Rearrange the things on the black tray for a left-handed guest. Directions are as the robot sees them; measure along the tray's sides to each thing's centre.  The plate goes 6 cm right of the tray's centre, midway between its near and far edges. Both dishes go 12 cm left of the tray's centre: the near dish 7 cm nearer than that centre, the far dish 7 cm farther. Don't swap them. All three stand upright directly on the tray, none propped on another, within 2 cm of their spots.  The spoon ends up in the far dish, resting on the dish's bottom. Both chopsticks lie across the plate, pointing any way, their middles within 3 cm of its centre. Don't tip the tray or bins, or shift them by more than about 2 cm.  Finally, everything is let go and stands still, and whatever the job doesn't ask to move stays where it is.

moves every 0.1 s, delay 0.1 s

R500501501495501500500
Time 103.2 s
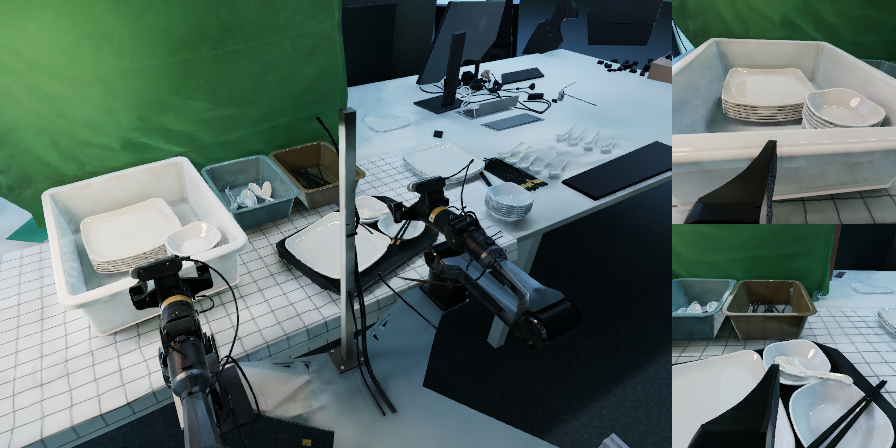C536 R547653488459520589591497542100 L414656417460519590591498541100

R500503502490502500500
R500505504479505501494
R500506505470507502494
R500507506465509501492
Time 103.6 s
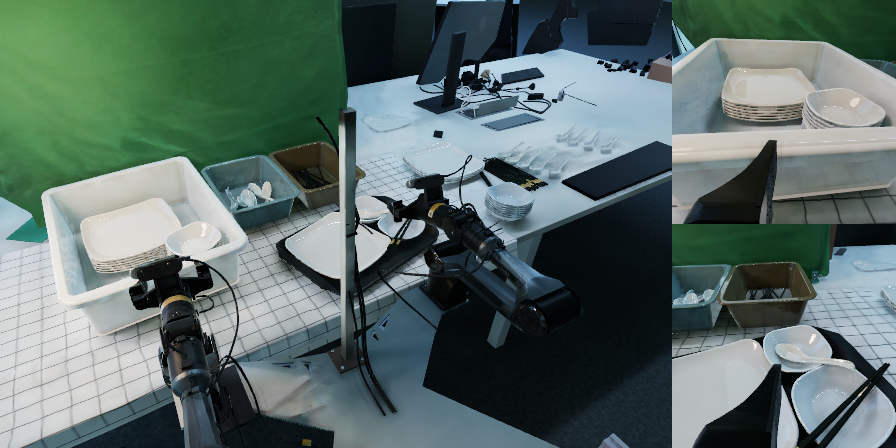C536 R547655489462534586592504539096 L414656417460519590591498541100

R500508506464511501495
R501510508463515501493
R503511509463518501495
R506512510463522500493
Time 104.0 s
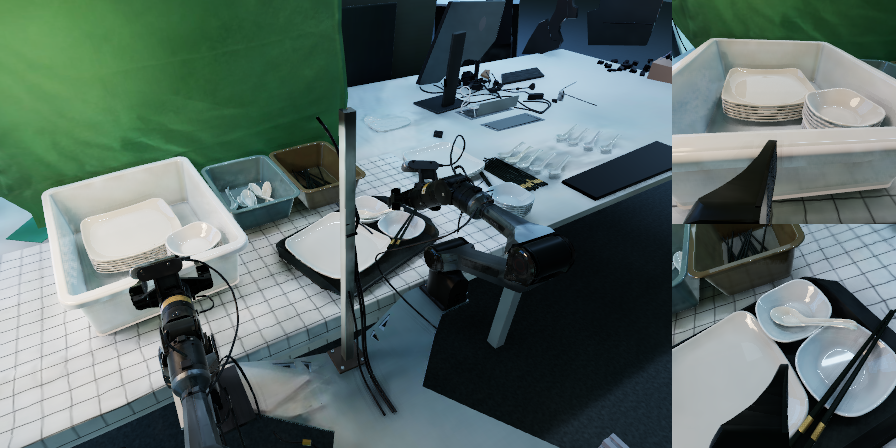C536 R547659491472568568596518521086 L414656417460519590591498541100

R507513510463522498495
R508514509463524498493
R508514509464525498495
R506514508465525498493
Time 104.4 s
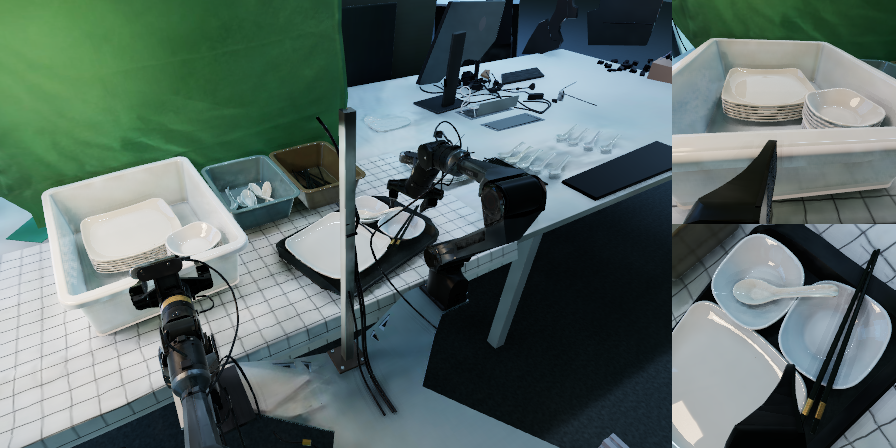C536 R550663494488591539598518488077 L414656417460519590591498541100

R505514508466524498495
R504511505474519498500
R502508503481514499500
R501503501489508499500
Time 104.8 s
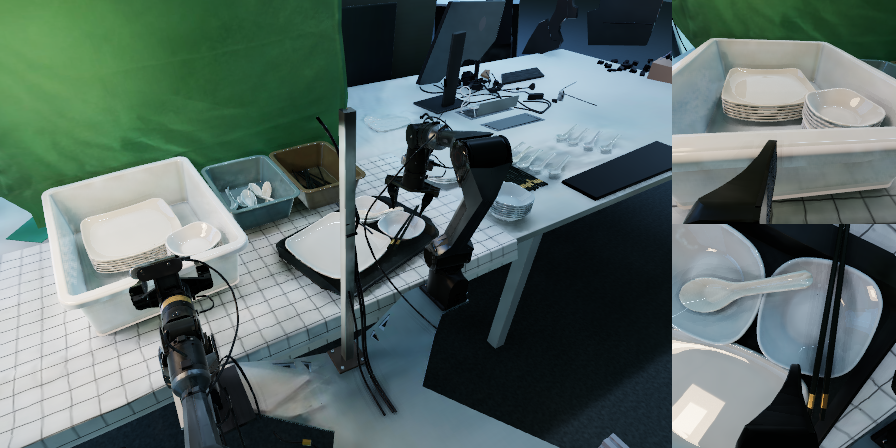C536 R551668497497600506592506460072 L414656417460519590591498541100

R500501501494504500500
R500499500498502500500
hold
hold
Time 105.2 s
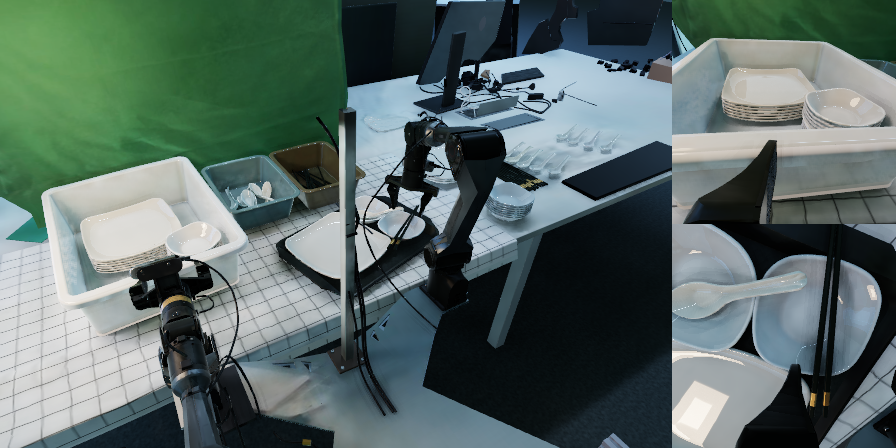C536 R551669497497600500590503456072 L414656417460519590591498541100

hold
R499507500499500500486
R498515499500500500486
R495532498501500501471
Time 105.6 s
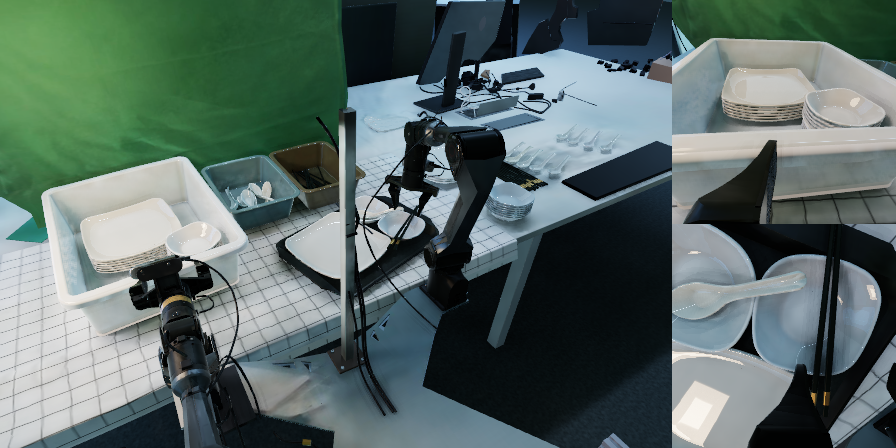C536 R551670497497600500589503455061 L414656417460519590591498541100

R494546496501500501477
R494544497501499501488
R496535499
R498520501501499501465
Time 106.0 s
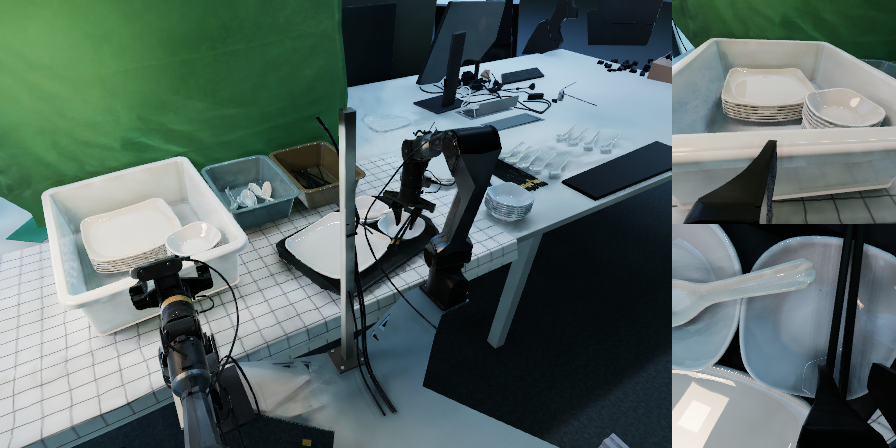C536 R550682496497600500589503455035 L414656417460519590591498541100

R498510500501500500465
R499504499500499500481
R499504498500499500488
R500504498500499500488
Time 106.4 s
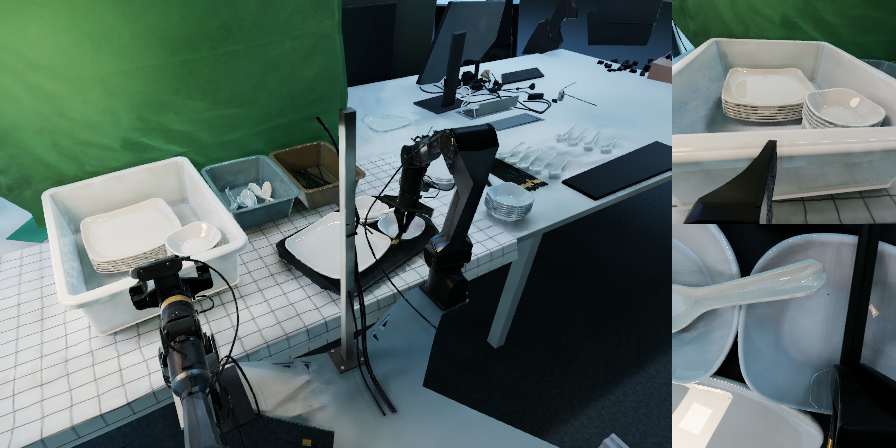C536 R550684497496600501589504455012 L414656417460519590591498541100

R500504498500499500489
R500492498
R500481498
R500472498
R499464500
R499472501
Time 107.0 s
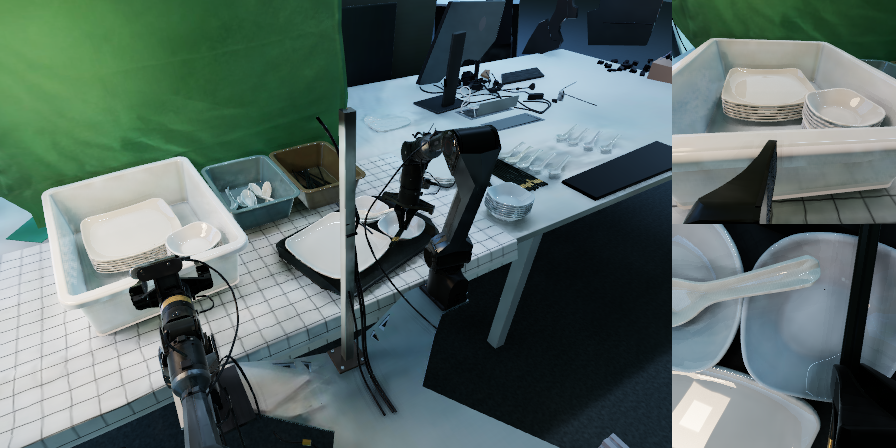C536 R550680496496600500589504455012 L414656417460519590591498541100

R500483501
R500490500
R500492501
R500492502
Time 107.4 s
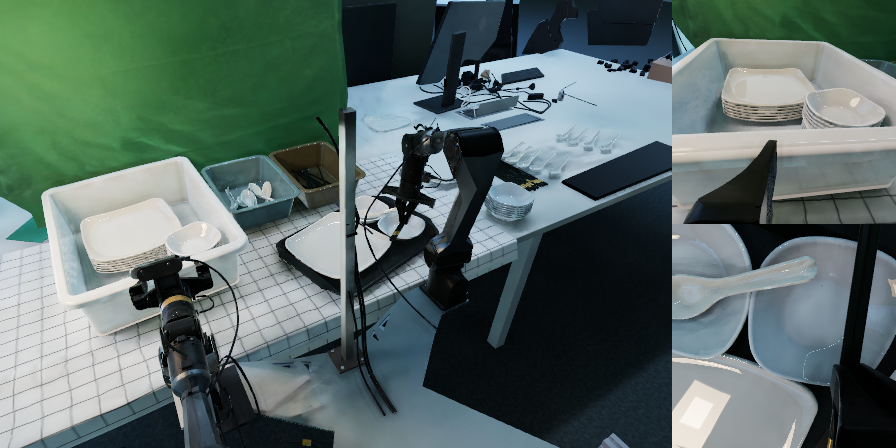C536 R550677496496600499589503455012 L414656417460519590591498541100

R500492502
R500494502
R500497501
hold
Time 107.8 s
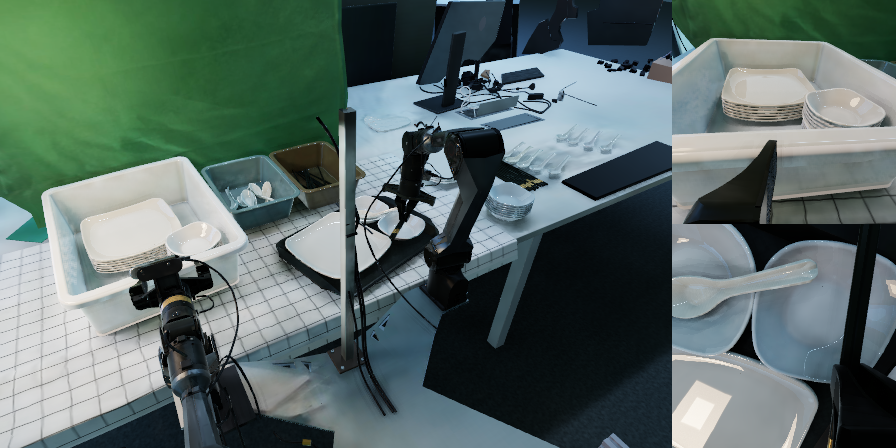C536 R549675496495600500589504455012 L414656417460519590591498541100

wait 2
R493500497500498500490
R485500495500496500490
R467501488500490500490
R452501482500486500490
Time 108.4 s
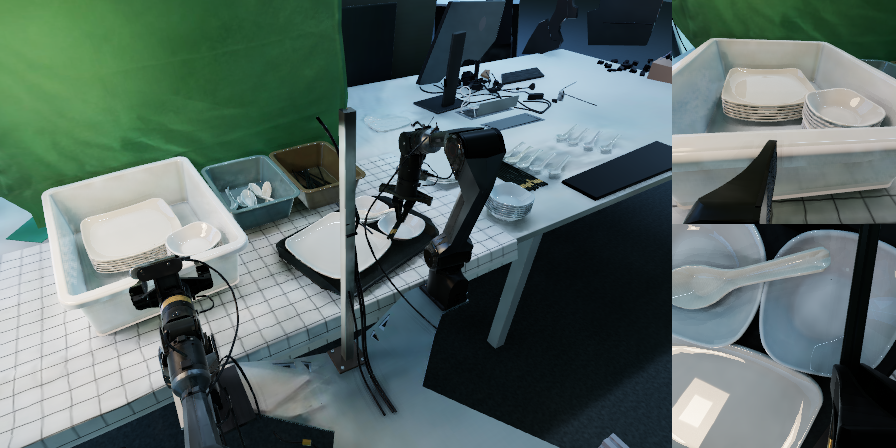C536 R546675495495600500591504459012 L414656417460519590591498541100

R441501478500483500490
R437502478500482499490
R435504477500481499490
R435505477500481499490
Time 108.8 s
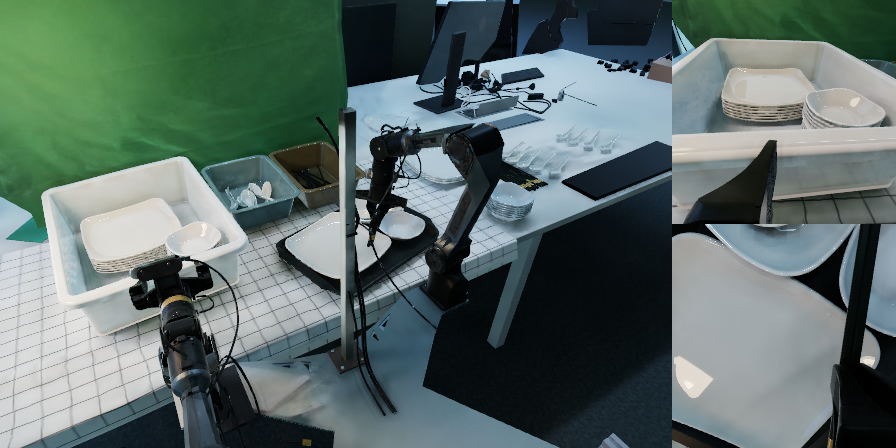C536 R524674487495600499598504482012 L414656417460519590591498541100

R441512479500483499490
R446519481500484499490
R464530488500490499490
R479537495501494500490
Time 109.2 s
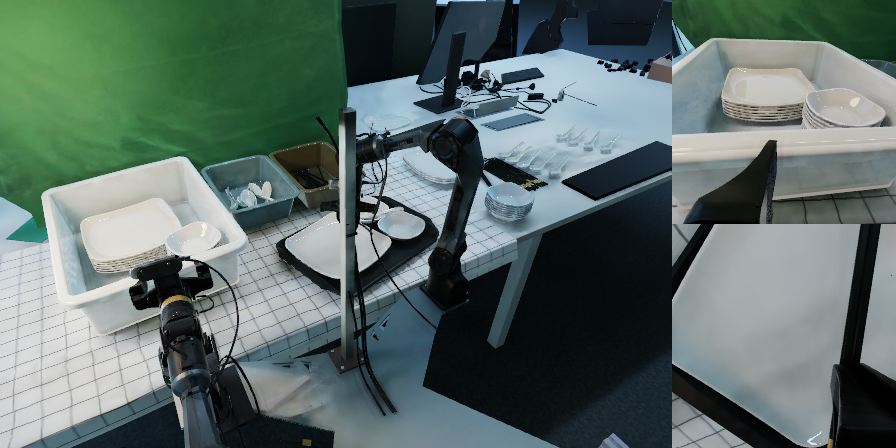C536 R507678480497600498600503499012 L414656417460519590591498541100

R492535499
R499533500
R502523499500500499517
R502514499499500499517
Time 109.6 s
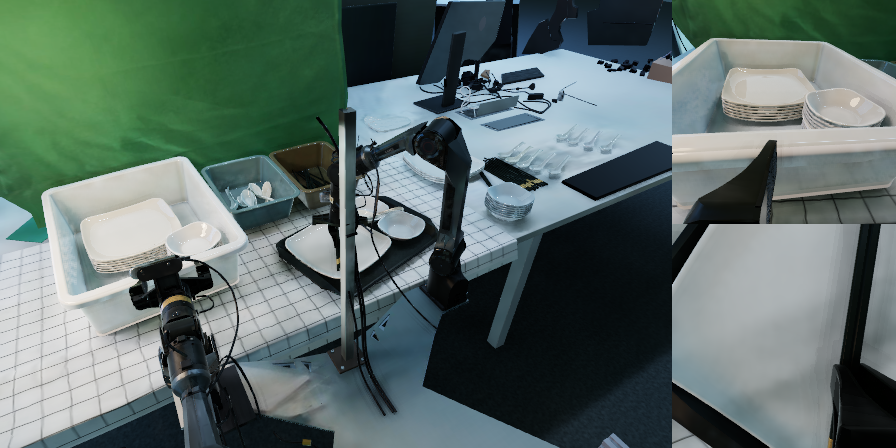C536 R503687480496600499600504502013 L414656417460519590591498541100

R502508499499500499512
R503507499
R503507499
R503507499
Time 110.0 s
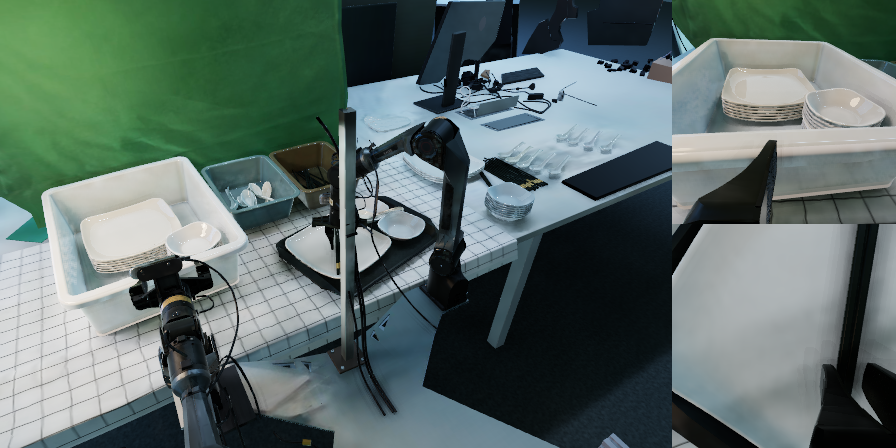C536 R503688480496600499600504502027 L414656417460519590591498541100

R502506499
R502504499
R501502499
hold
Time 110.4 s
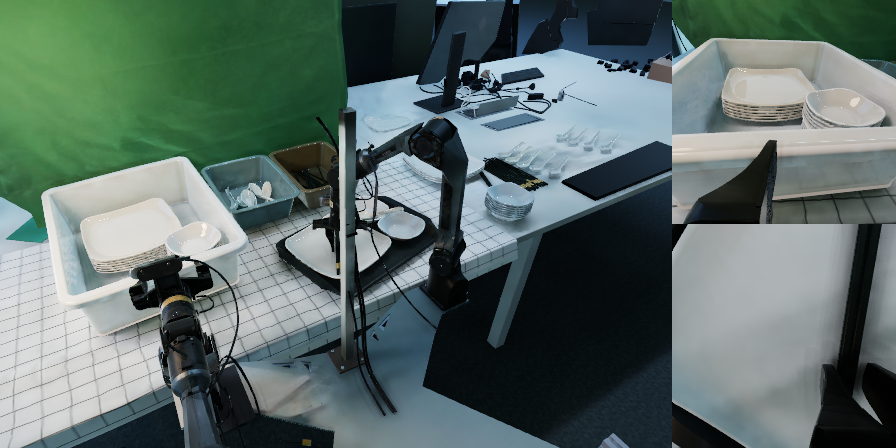C536 R504689480497600499600503502027 L414656417460519590591498541100

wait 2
R500491500
R500482500
R508468501503493497500
R515456502506485496500
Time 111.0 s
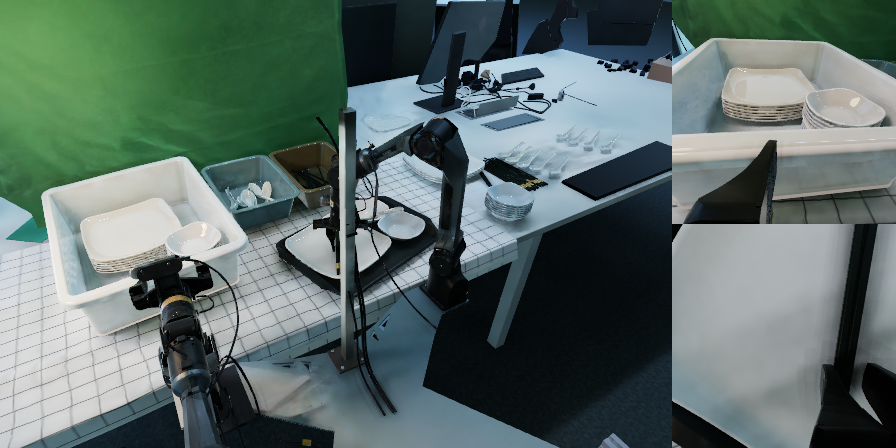C536 R504688479498600498600502503027 L414656417460519590591498541100

R525464504510476493500
R533476505513469490500
R539487505515464488500
R545493505517461486500
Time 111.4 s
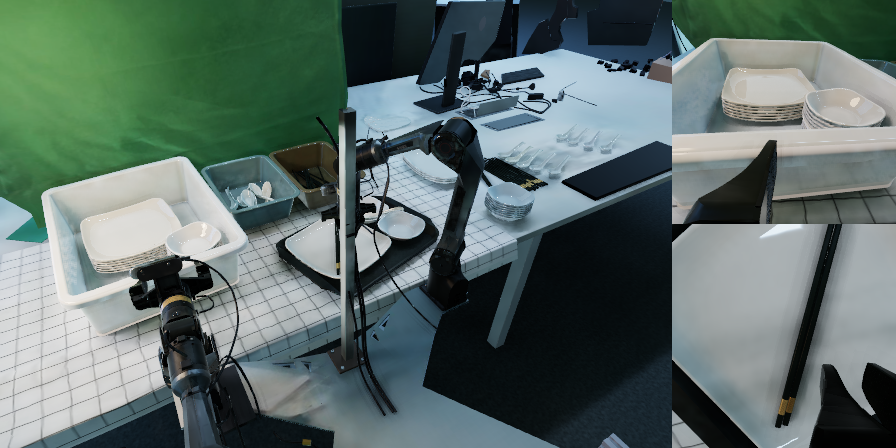C536 R512678480503600508596494529027 L414656417460519590591498541100

R547494506517459486500
R545494508518458486500
R543494508518457486500
R541494508518457487500
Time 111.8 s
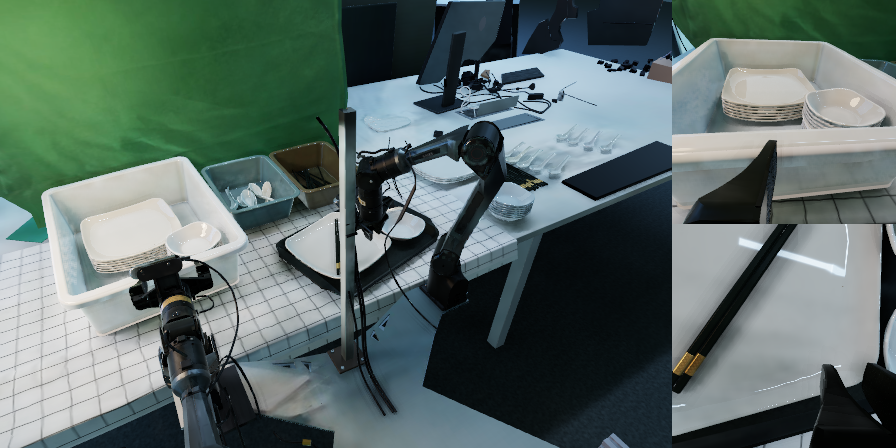C536 R528677480511595528570472565027 L414656417460519590591498541100

R541494509518458487500
R540494509518458488500
R538494508517459488496
R536494507516461488500
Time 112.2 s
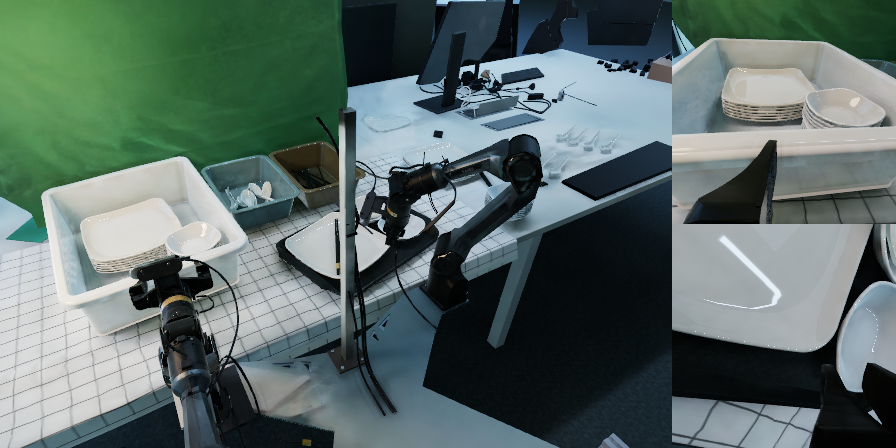C536 R543676482506587549528452583027 L414656417460519590591498541100

R526494506513470491500
R518495505510479493500
R509495504506490497500
R505496503504496498500
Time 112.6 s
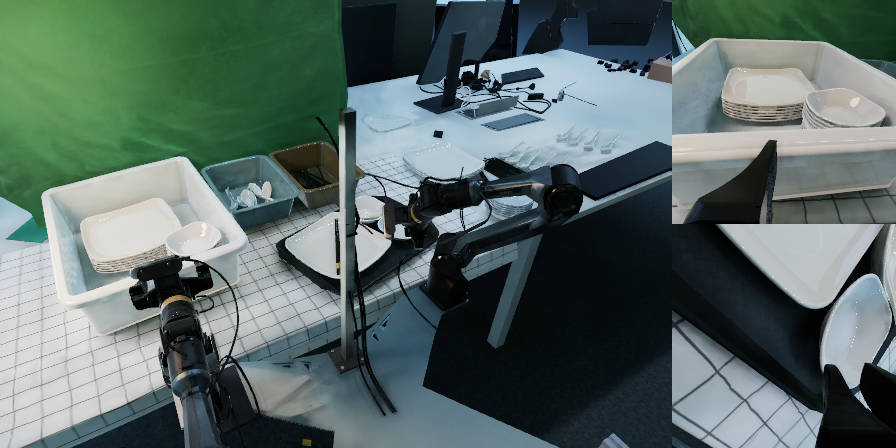C536 R551676482493580559494440580024 L414656417460519590591498541100

R502496503
R502496503
R502497503
R502497503
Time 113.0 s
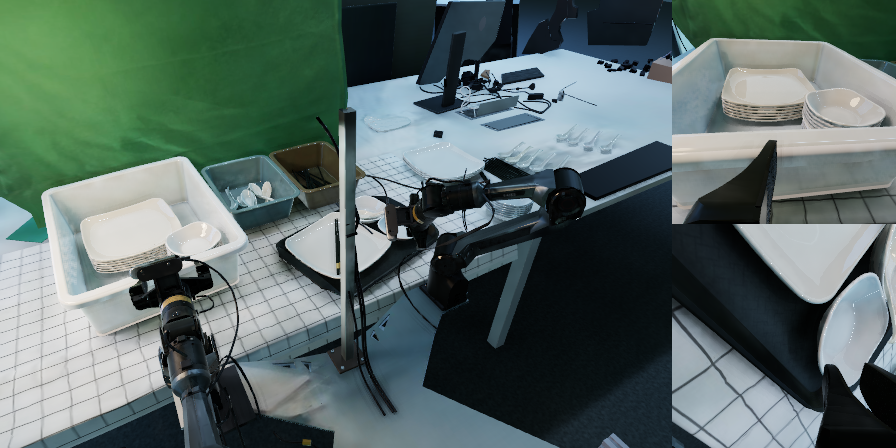C536 R551675483493580560492440579024 L414656417460519590591498541100

R501497502
R501498501
hold
hold
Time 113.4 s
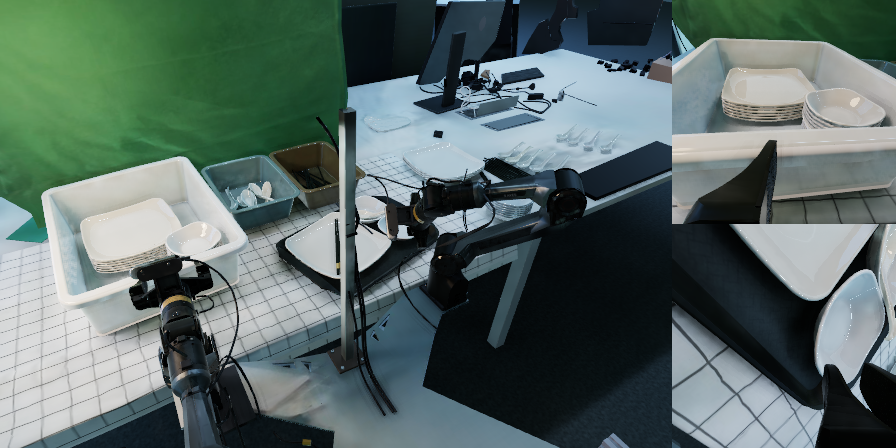C536 R552675483494579561493438578024 L414656417460519590591498541100

hold
hold
R498509502
R498519504500501499500
R497529508
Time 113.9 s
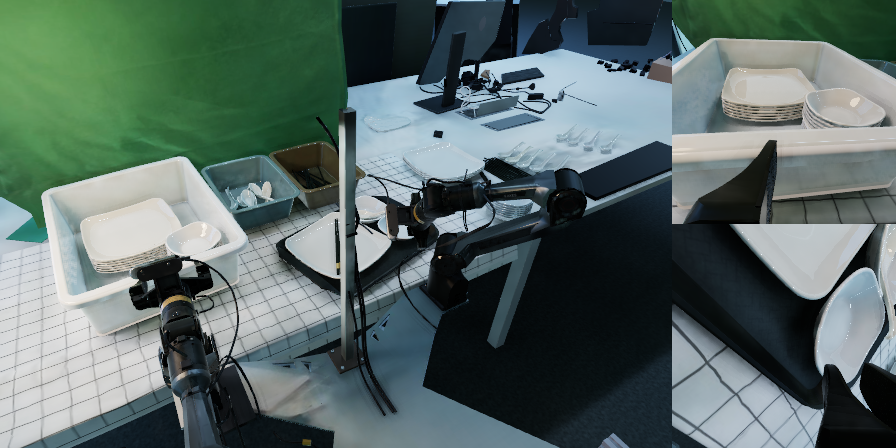C536 R552676484495579562493438578024 L414656417460519590591498541100

R495533511500501499500
R494529513
R494524513
R495514508
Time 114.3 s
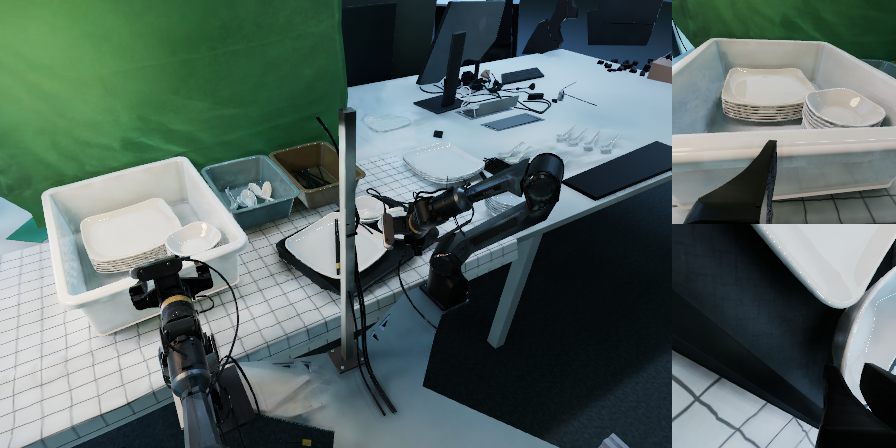C536 R552685488497578563494437578024 L414656417460519590591498541100

R497508502
R500505499499500500476
R501505498498500499476
R501504498498500499491
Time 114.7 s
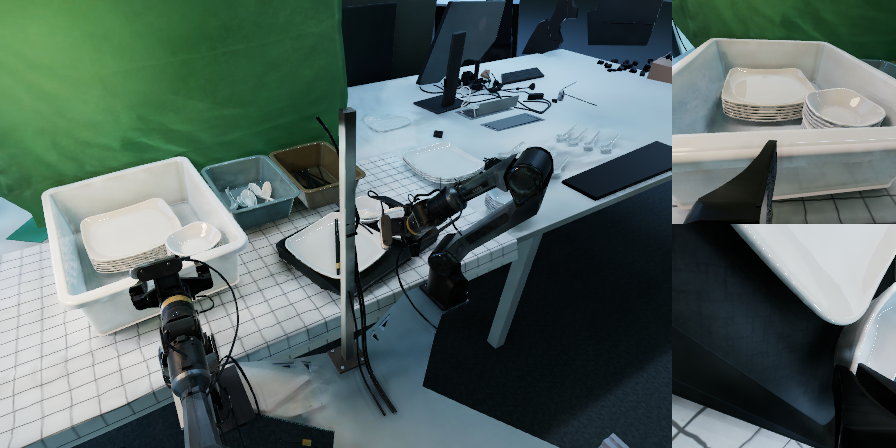C536 R550687489495577563494437577007 L414656417460519590591498541100

R501504498
R501504498
R501504498
R501500497
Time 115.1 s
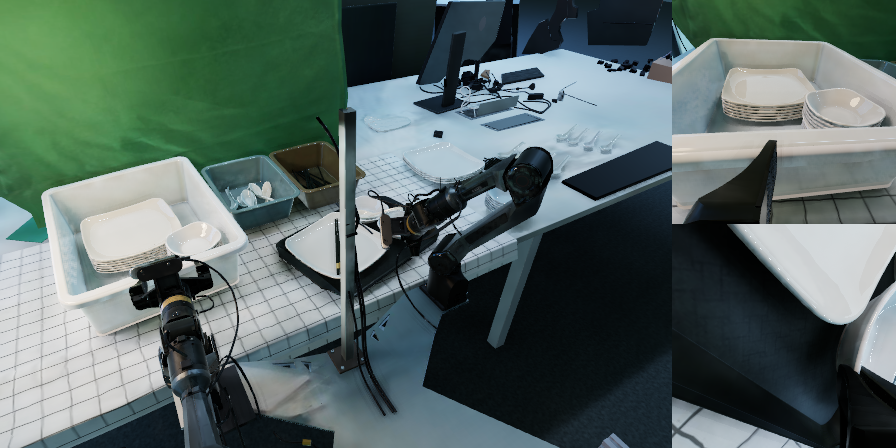C536 R550687490495577563494437577004 L414656417460519590591498541100

R501497497
R501493497
R500490498
R500492499
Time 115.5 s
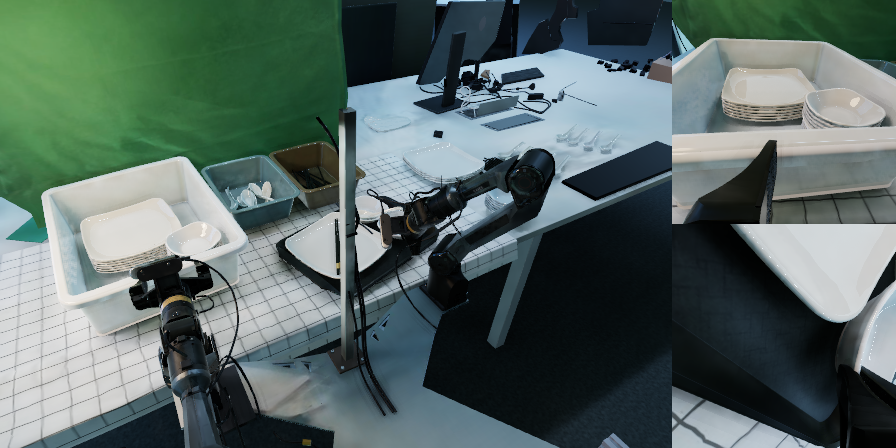C536 R550686489496578562492438578004 L414656417460519590591498541100

R500494500
R500495500
R499496501
R500496501
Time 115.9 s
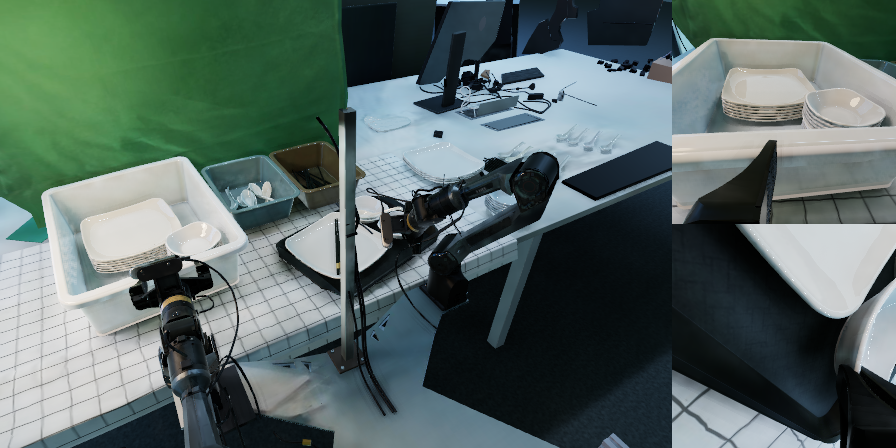C536 R550685489496579561491439579003 L414656417460519590591498541100

R500496501
R500497501
R500498501
hold
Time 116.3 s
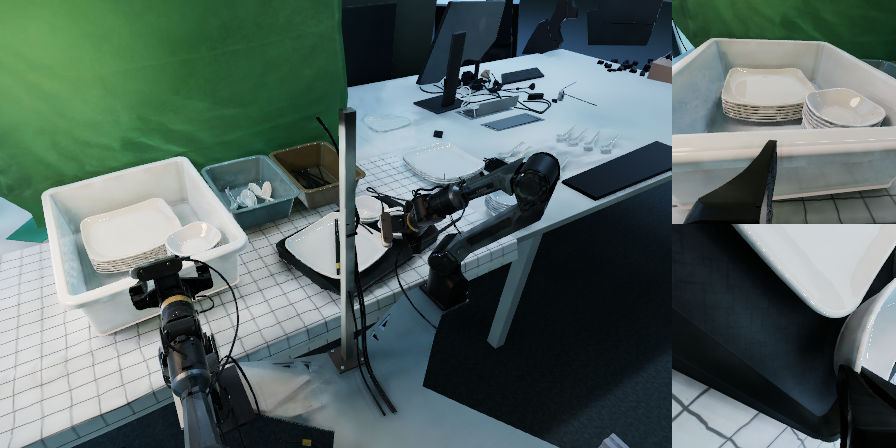C536 R551685489496579561492439579003 L414656417460519590591498541100

hold
hold
hold
R500496492499502500497
R501493485497503500497
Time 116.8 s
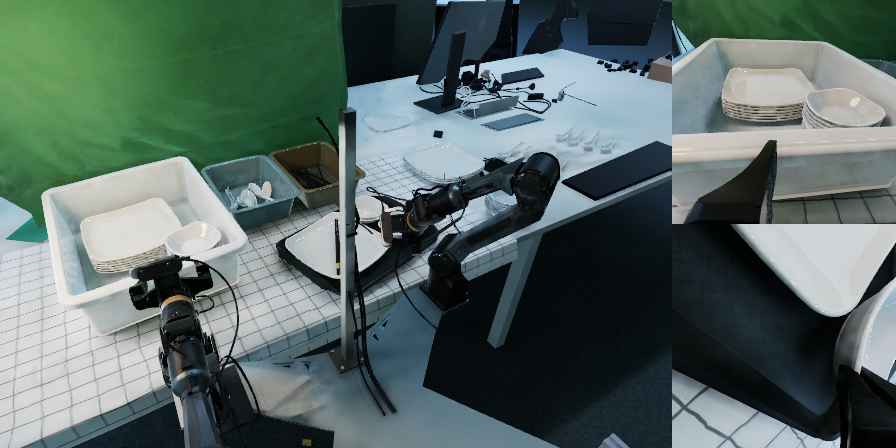C536 R551684488497579561491439578003 L414656417460519590591498541100

R502489475494505500497
R504487468492506500498
R496479469492503504498
R490472472492501508498
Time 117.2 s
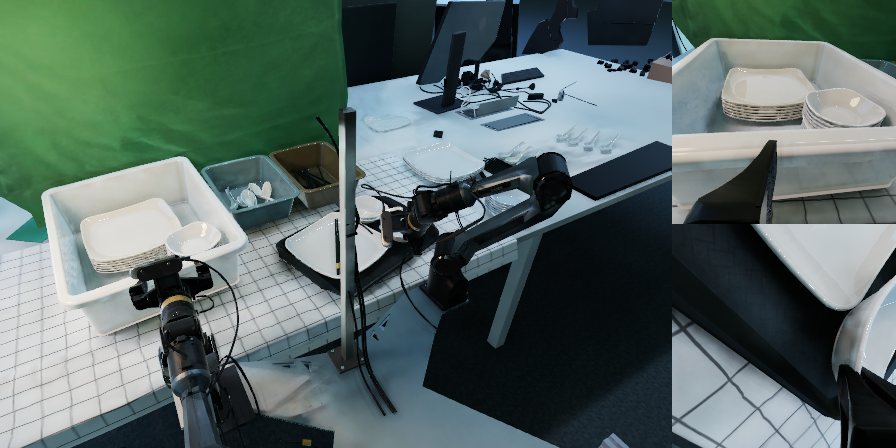C536 R550681480498583556495444582003 L414656417460519590591498541100

R482465487496500509498
R477460501500501508498
R484466521503505499498
R493475535505509489498
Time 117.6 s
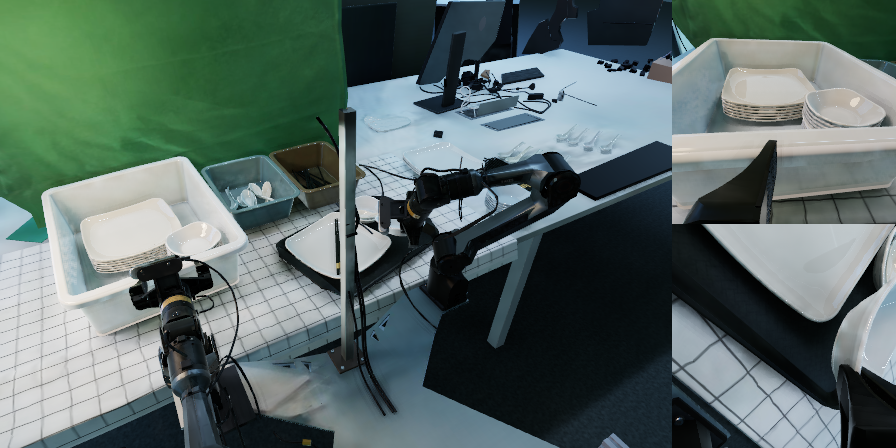C536 R545669476493585553503448585003 L414656417460519590591498541100

R509486543504511488498
R517491547504512493498
R537499541504518497498
R553505534504524498498
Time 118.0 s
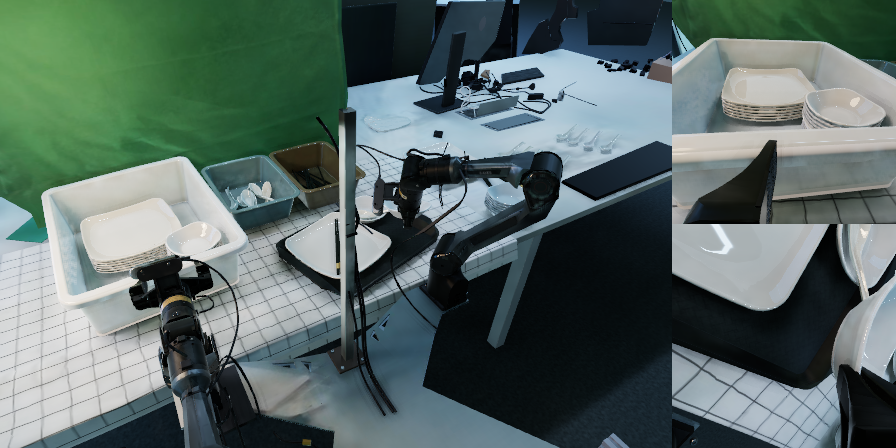C536 R550665488511584554514445583003 L414656417460519590591498541100

R560513527504526498498
R561520522503525497498
R552526517503518497498
R543529514503512498498
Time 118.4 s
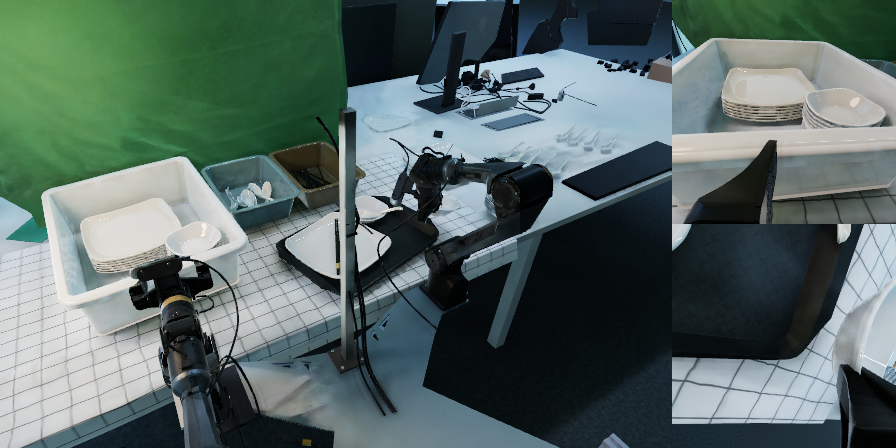C536 R570669496529582550539442572003 L414656417460519590591498541100

R533531510503506498498
R526532508503504499498
R520531507503502499514
R517530506502501499505
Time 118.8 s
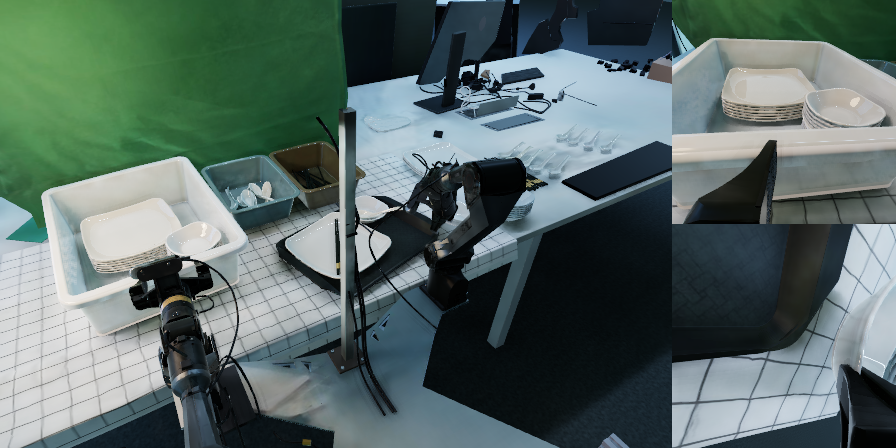C536 R582678499537580548546439565004 L414656417460519590591498541100

R509526504501499500515
R503523502500498501512
R499516500500498501508
R498510499
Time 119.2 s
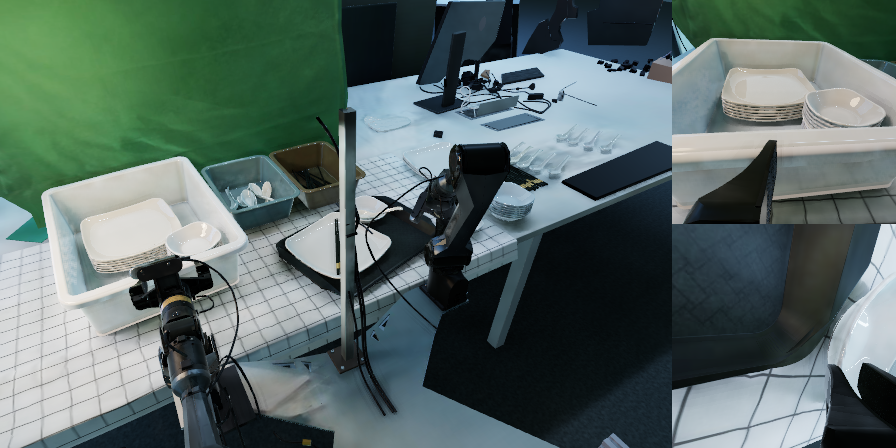C536 R585686500538578549546438564021 L414656417460519590591498541100

R498507497
R498507496497498501500
R498507496497498501500
R498507496497498500500
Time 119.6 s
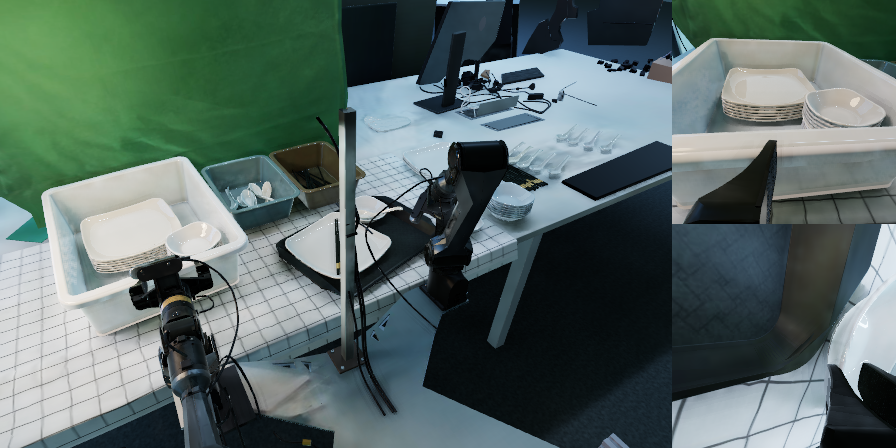C536 R585686501538578550546437563021 L414656417460519590591498541100

R498506496
R499504498
hold
hold
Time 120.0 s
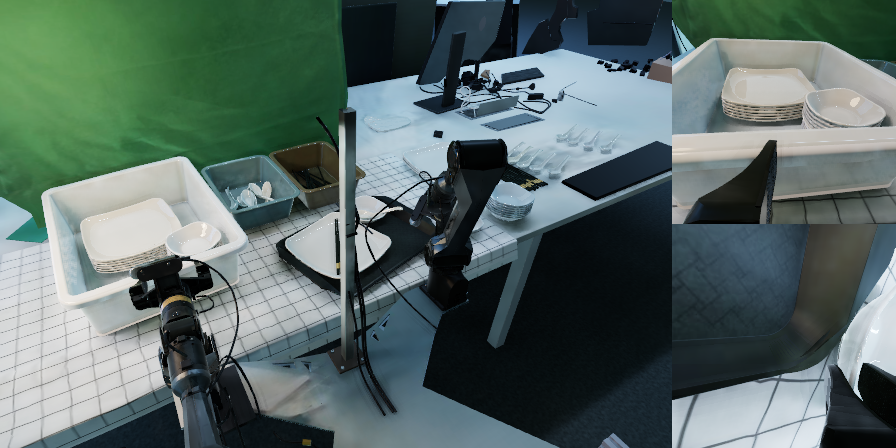C536 R585688500537579549545439565021 L414656417460519590591498541100

hold
hold
R497496497 L508497504499504496500
R495491494 L515493509497509492500
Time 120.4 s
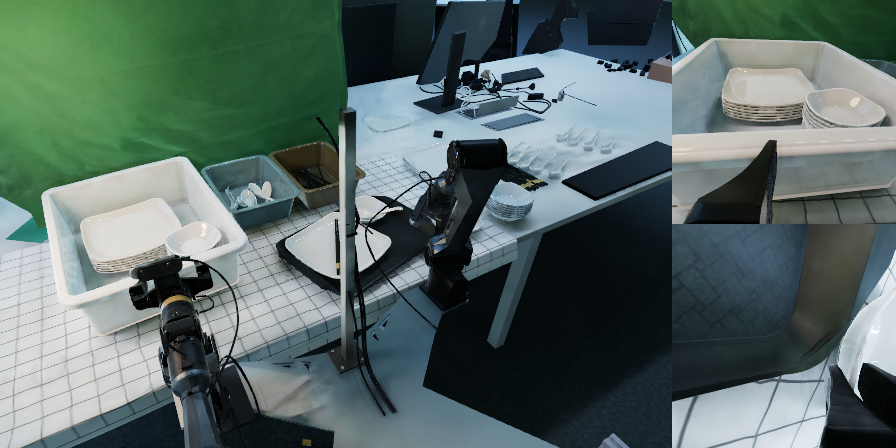C536 R585688500537579549545439565021 L414656418460519590591498541100

R494480490 L534485519492518483500
R495471487 L548478527488524475500
R491456491500498500500 L557477529485524472500
R487444495499495500500 L559479529482522472500
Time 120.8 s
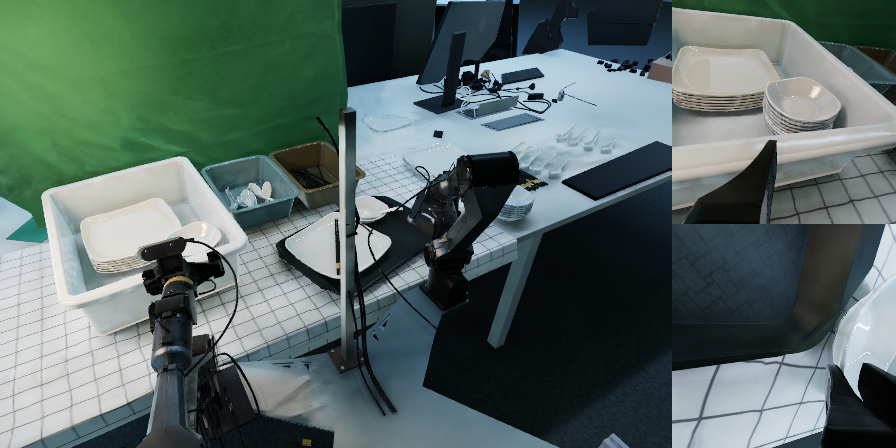C536 R583682497537579549545438565021 L425651424483533593596485523100

R466458502496482500500 L557485526480518476500
R470478502496484501500 L544490519484510483500
R458492506496476501500 L549491520481508484500
R443499511496466502500 L557493524476505486500
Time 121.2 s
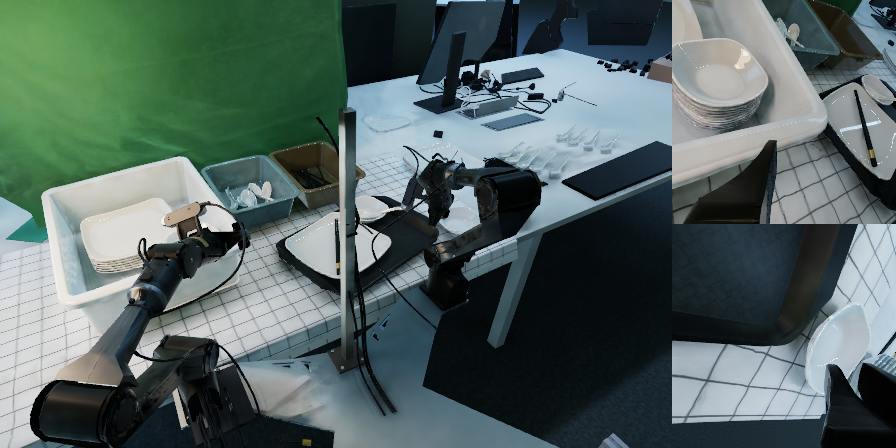C536 R574671497530581551533441574021 L443646431513553584592463509100

R426503515495456502500 L569495528472505486500
R419506518495453502500 L574503526471500489500
R419507518495454502500 L574510524471496493500
R427505516495459502500 L572520522471490496500
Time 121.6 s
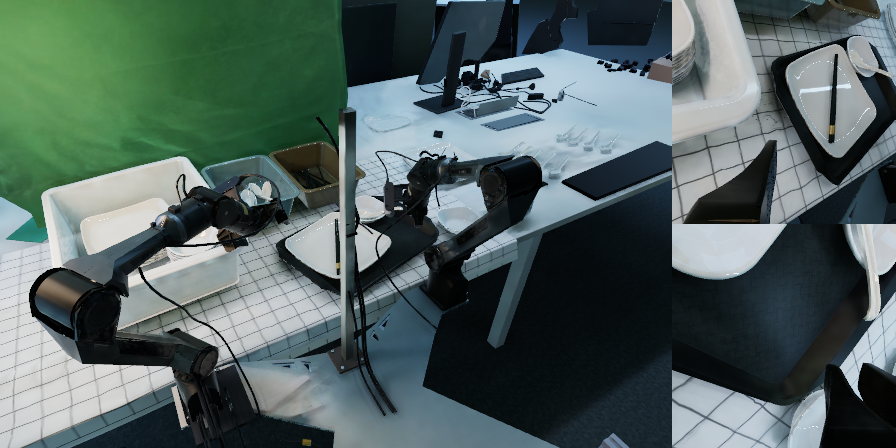C536 R553674501505585553497448585021 L466645440526573563587454518100

R435503514496463503500 L569527522472486499500
R451501511498473503500 L564537521475481502500
R464499509500480503500 L560544521477478505500
R479496507501490502500 L549552521480474508500
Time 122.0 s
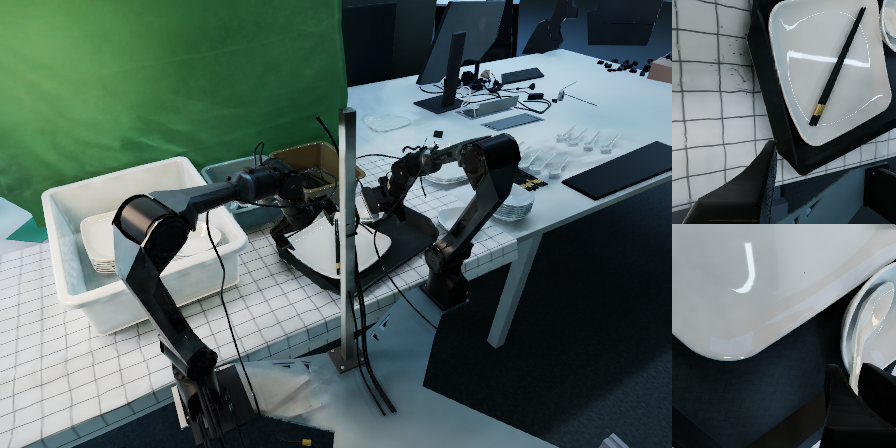C536 R535677504485589544465454581021 L489655448518590541582463545100

R488495506501495502500 L540557521482471509500
R492494505501498502500 L525548517487474509500
R495494504 L514537512492479507500
R495494504 L506519506496488505500
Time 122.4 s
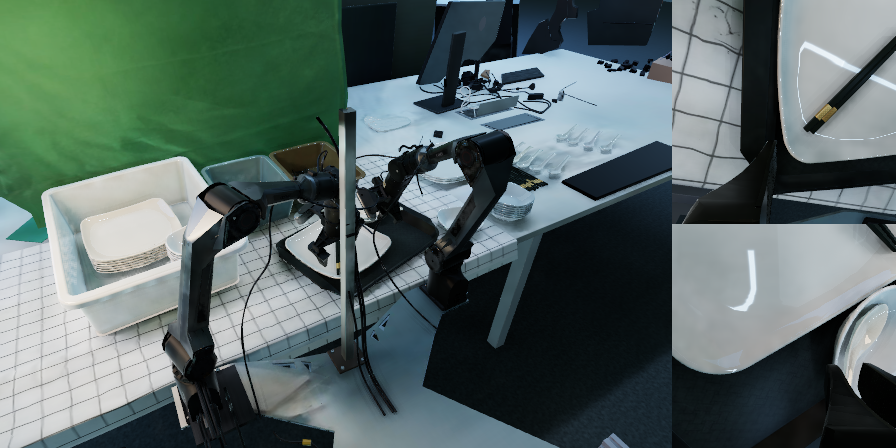C536 R532678504482589542459455579021 L503673455500597525567481572100

R496494504 L502506502498495503500
R497495503
R498497502
hold
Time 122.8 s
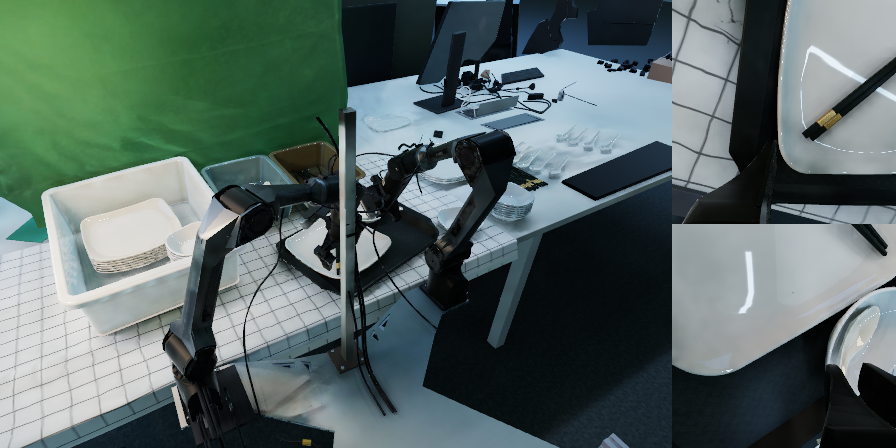C536 R531677505481588543459453579021 L504676457496597523562485577100

hold
hold
hold
hold
